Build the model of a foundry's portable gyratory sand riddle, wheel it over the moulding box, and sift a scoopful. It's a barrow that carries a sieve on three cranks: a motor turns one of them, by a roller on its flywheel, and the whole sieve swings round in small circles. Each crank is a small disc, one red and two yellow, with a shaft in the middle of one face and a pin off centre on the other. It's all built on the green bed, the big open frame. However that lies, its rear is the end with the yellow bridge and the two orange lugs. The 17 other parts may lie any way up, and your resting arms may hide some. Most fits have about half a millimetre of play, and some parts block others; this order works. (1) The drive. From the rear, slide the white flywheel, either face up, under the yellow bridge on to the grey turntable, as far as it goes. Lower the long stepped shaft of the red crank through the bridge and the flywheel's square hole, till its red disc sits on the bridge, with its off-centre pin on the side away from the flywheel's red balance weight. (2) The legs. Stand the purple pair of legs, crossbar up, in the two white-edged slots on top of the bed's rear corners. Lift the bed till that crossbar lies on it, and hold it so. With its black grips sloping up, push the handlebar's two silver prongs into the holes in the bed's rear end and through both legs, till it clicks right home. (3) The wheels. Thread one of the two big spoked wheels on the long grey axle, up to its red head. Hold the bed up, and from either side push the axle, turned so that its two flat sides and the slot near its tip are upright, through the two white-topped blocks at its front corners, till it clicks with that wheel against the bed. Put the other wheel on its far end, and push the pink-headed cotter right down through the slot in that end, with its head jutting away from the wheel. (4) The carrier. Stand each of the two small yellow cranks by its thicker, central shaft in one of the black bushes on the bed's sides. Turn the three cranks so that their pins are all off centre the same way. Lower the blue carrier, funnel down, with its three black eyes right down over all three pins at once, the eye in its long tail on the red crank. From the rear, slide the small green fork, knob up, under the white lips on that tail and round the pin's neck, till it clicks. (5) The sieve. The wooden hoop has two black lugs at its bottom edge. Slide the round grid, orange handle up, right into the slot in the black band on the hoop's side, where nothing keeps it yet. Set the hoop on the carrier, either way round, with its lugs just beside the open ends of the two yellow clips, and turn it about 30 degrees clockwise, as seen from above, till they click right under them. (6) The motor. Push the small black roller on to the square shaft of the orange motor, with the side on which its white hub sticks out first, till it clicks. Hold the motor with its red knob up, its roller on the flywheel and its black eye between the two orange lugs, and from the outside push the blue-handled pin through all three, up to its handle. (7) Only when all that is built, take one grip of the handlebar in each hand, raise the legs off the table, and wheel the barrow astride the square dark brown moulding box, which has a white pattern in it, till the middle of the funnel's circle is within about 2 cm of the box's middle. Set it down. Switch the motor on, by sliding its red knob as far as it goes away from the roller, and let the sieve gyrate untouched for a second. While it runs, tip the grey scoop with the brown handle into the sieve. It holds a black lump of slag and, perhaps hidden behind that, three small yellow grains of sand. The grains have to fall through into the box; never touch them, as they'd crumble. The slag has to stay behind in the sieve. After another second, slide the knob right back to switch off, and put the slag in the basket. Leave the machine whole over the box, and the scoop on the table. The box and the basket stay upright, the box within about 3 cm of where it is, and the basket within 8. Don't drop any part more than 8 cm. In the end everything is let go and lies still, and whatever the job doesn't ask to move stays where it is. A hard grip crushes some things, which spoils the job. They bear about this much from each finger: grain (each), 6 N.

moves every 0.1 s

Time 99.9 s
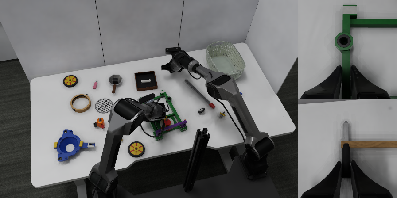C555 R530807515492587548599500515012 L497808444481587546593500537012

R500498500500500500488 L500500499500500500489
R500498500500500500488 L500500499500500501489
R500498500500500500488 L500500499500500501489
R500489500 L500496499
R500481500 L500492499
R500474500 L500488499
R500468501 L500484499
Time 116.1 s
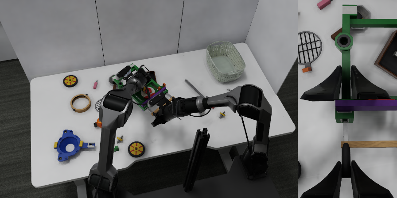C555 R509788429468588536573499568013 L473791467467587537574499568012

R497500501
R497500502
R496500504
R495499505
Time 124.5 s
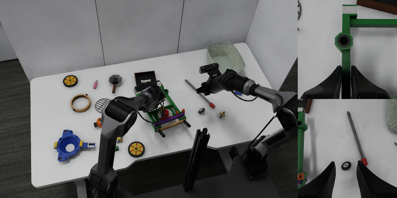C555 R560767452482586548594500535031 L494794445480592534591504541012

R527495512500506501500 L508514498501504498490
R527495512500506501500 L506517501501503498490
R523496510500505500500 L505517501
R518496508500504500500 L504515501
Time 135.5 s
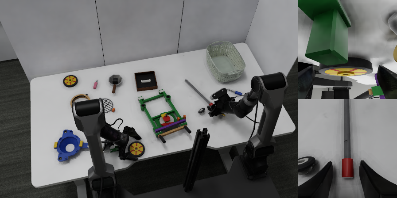C555 R574807458462573557581496559039 L487808400570570491512500599094

R500500500500500501461 L500500500500500500460
R500500500500500501477 L500500500500500500460
R500500500499500500484 L500500500500500500460
R500500500499500500484 L500500500500500500460
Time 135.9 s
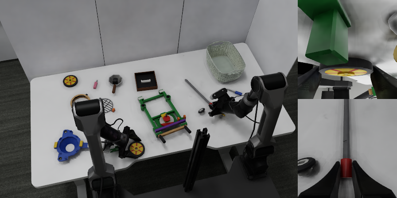C555 R574807458462572558581496559016 L487808400570570491512500599073

R501501500499500500484 L500500500500500500460
R501492499 L500491500
R501483499 L500482500
R501476500 L500475499
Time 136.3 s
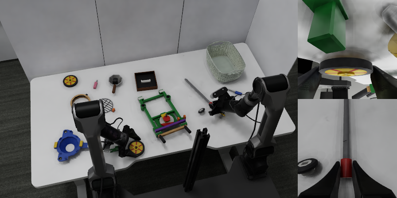C555 R574804458461572557581497559016 L486805400570571492511500599073

R502474500 L501472497
R502482500 L501480498
R502491500 L500488499
R502497500 L500493501
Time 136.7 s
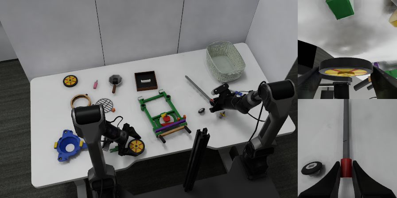C555 R574799458461573557581497559016 L487800399570571491511501599073

R502498500 L500495502
R502497501 L500495502
R502497501 L500495502
R501498501 L500496502
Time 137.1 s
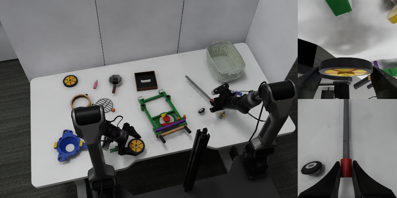C555 R574799458461573557581497559016 L487799399570570491512501599073

L499498501
hold
hold
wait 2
L501497502505506500490
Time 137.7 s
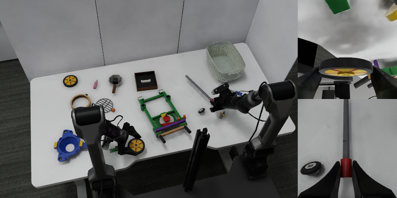C555 R574799458462573557581496559016 L487799400570570491513500599073

L501495504511512501490
L502493506515516501490
L502493505516519501490
L503493505516519500490
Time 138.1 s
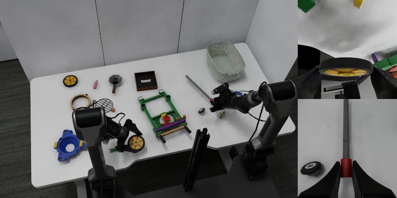C555 R574799458462573557581496559016 L487797402568572491526488596073

L503493505517519500490
L503492505517519500490
L502492505517519501490
R494496496504493500490 L502492505517519501490
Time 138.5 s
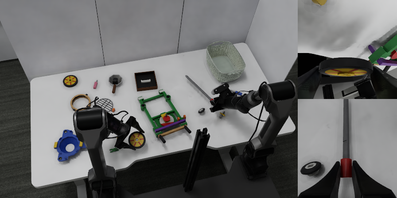C555 R574798458462573557581496559016 L487794404566575490547470583073

R488492492508486500490 L502493505517519501490
R483489489511480500490 L503493506517519501490
R481489486512477500490 L503493506517519501490
R480489485512477500490 L503493506517519501490
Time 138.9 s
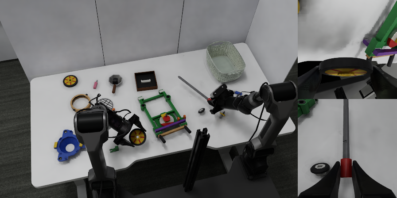C555 R569795456451566556567488573016 L488791406563577491563457565073

R480489484512477500490 L503492506517520500490
R480489483511477501490 L502492506518520500490
R480489483511477501490 L502492506518519500490
R480489483511477501490 L503493506518519501490
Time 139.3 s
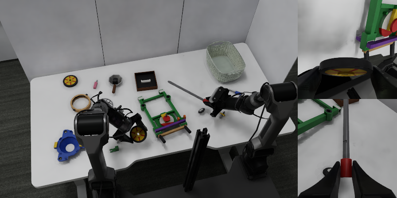C555 R563791453438560550547478585016 L489789408561579493574447541073

R480489483511477500490 L503493507517519501490
R480489483512477501490 L503492508518519501490
R480488485512477501490 L502492508518519501490
R479486486512477501490 L502492508518519501490
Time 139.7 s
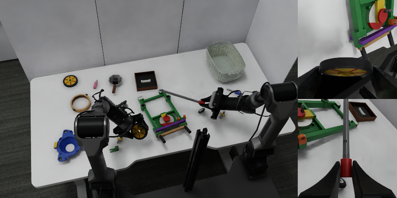C555 R558788449428555542528467590016 L489786409559580494580442518073

R480487486511477501490 L502493508518519501490
R480489485511477501490 L502493508518519501490
R479489484511477501490 L503492508518519501490
R479490483511477501490 L503492508518519501490
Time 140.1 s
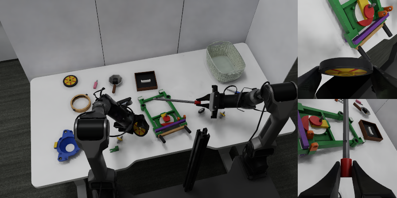C555 R552783445418550529503453588016 L490784411558582497581442487073

R479490483510477501490 L503492509519519501490
R480491482509477501490 L502492509519519501490
R480491482509476501490 L502492509519518501490
R486496486505483501490 L502492510519518501490
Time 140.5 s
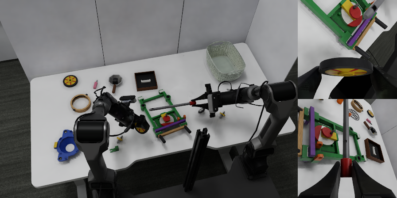C555 R546779442413547515482442579016 L491781413557582500575447461073

R492500490501491501490 L502492510519518501490
R497502493499496501490 L502492511519518501490
R498503494498498501490 L503492511519518501490
R498503494498498501490 L503492512519518501490
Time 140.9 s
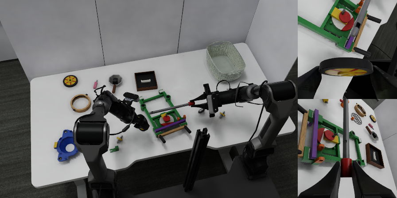C555 R545779441413547513479440577016 L491778415558582503565457437073

R498503495497498501490 L503491512519518501490
R498502495498498501490 L502494510514512501490
R499501496 L502494509513511501490
R499501498 L503493509514512500490
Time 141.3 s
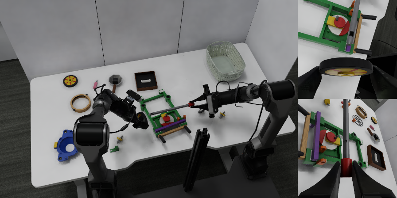C555 R544779440412546510478441578016 L492777417558582506554467422073

L503494509513511500490
L503493509514511500490
L504492510515512500490
L504493510513510500490
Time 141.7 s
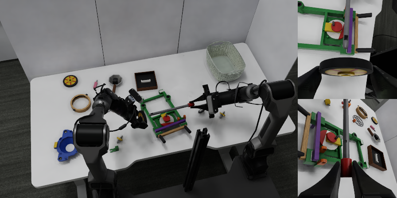C555 R544779440412546510478441578016 L492775418558581508542479412073

L503495509509506499490
L503496507505502499490
L502497506503499499490
L502497506502498499490
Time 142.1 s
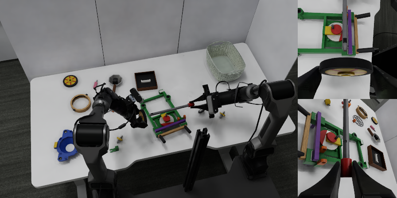C555 R544779440412546510478441578016 L492774418558581508538482409073

L502498505
L502498505
L501499504
L501499502
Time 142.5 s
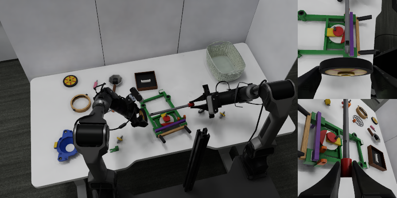C555 R544779440412546510478441578016 L492774419559580510539483409073

hold
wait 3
L502499501
L505499501
L507498501
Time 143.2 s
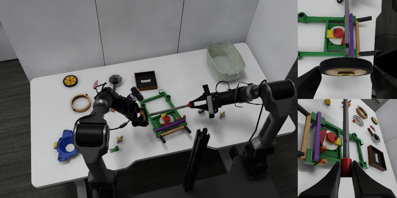C555 R544779440412546510478441578016 L494774420559580511538484409073

L507498501500500501490
L505499501
hold
hold
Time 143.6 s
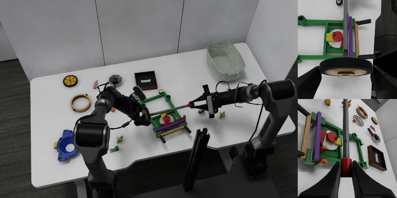C555 R544779440412546510478441578016 L496773420559580511538485409073

L498502500
L498502500
L498501500
L498501500
L499501500
L499501499
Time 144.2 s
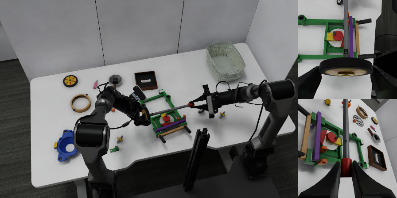C555 R544779440412546510478441578016 L495773420558581511538485409073

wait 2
L500502500
L501502500500499500490
L501502500
L501502499
L501502498
L501502498
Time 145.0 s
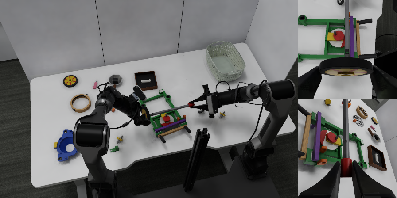C555 R544779440412546510478441578016 L495773421558581512539485409073

L501502497
L501502498
L501501498
hold
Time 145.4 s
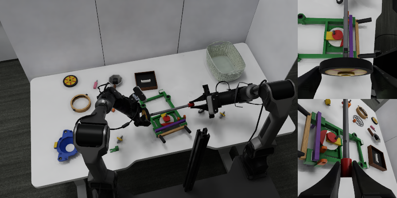C555 R544779440412546510478441578016 L495774420558581511539484409073

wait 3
L500499501
L500498502499499499490
L500498502
L500498503
L501498504
